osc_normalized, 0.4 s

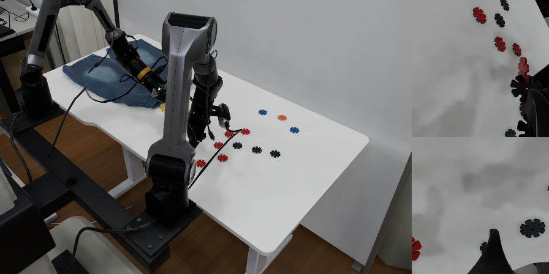R 243 -126 67, -11 21 -97, -66 -74 -9, 50. L 293 -4 104, 13 -83 -54, -53 -52 67, 2. Camera -344 -717 794, 56 51 -66, 67 -74 0

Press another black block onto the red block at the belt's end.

[-0.226, 0.047, -0.134, -0.195, -0.117, 0.213, 0.00, -0.125, 0.155, 0.023, 0.046, -0.184, -0.191, 1.00]
